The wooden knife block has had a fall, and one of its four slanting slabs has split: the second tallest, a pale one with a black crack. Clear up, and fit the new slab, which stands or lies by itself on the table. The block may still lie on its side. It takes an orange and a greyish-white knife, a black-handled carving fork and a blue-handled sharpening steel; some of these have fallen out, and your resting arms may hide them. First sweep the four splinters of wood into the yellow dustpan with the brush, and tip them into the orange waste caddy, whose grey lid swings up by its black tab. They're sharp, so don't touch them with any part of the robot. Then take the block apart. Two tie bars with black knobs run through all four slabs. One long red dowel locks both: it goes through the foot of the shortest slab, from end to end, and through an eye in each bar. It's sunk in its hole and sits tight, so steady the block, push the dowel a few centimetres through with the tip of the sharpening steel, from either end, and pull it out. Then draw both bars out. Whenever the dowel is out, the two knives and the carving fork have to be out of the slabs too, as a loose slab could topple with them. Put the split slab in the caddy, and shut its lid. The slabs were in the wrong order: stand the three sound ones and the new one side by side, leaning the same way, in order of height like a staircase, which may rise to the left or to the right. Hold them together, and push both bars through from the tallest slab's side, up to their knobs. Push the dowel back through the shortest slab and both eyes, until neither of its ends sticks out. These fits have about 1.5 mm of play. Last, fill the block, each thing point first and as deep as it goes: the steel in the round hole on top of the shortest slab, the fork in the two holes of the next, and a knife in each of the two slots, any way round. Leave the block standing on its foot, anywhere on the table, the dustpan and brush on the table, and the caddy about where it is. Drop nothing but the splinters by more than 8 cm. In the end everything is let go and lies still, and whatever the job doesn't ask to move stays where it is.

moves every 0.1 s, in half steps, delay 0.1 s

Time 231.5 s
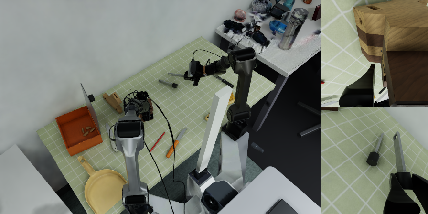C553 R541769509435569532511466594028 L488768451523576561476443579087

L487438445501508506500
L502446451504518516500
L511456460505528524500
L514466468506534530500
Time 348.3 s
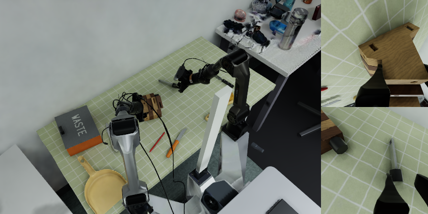C553 R528775500445574539539482590042 L483771453534572561477444580064

R513512494497502494500
R513512494497502494500
R514512496497502494500
R512512497497502494500
R511512495
R513512494497502494500
R513512494
R511512495497502494500
R511512495
R511512495
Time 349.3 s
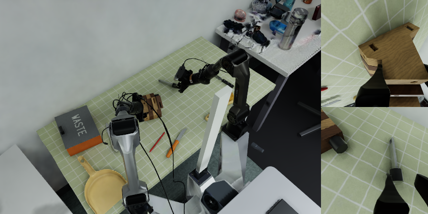C553 R528775500445574539539482590042 L483771453534572561477444580064

R506522499497502494500
R500530504497500494500
R497532506
R495522507
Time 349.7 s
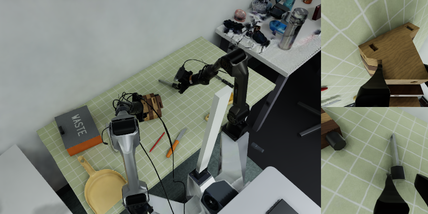C553 R529778500446575538540483590042 L483771453534572561477444580064

R491514507
R491512507
R491514507
R491514507
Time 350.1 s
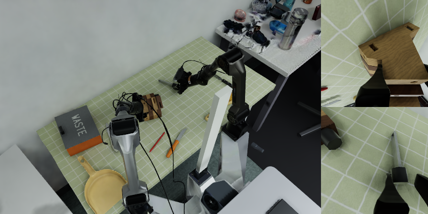C553 R528781502447576538540483590042 L483771453534572561477444580064

R489514507
R493508505
R496504502
hold
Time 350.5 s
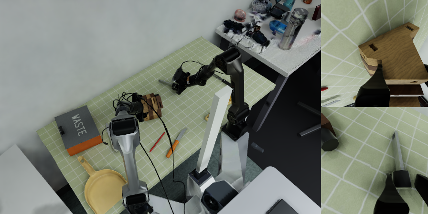C553 R526782503447576538540483590042 L483771453534572561477444580064

hold
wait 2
R500502498500500498474
R502502498500500498474
R502502498500502500486
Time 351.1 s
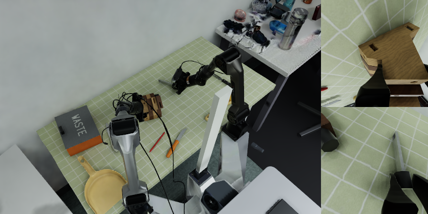C553 R526782503447575538540482590029 L483771453534572561477444580064

R502502500500502500489
R502502500500500498489
R502502498500500498489
hold
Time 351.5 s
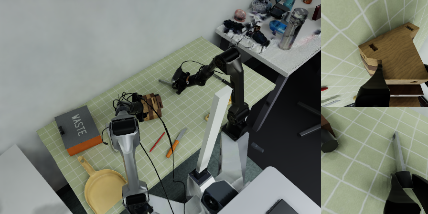C553 R526782503447575539540482590027 L483771453534572561477444580064

hold
R502502498
R504502498
R504502500
R504502500
R504502498
R502502498
R504502498
R504502500
R504502500
R504502500
R504502498
R505472493502496500490
R508442487506490501490
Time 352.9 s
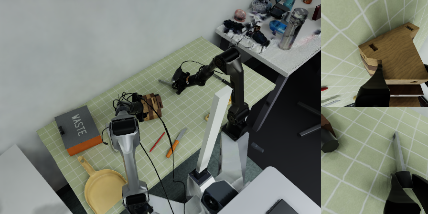C553 R526782503447575539540482590027 L483771453534572561477444580064

R516426470515478504490
R525424459523468505490
R531442442523460503490
R528454432522456501490
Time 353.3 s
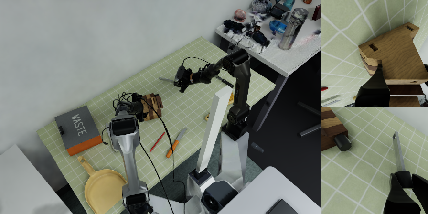C553 R528772499441571538528474592027 L483771453534572561477444580064

R523478421516452500490
R522498415510450499490
R522518413500452498490
R522530413494452497490
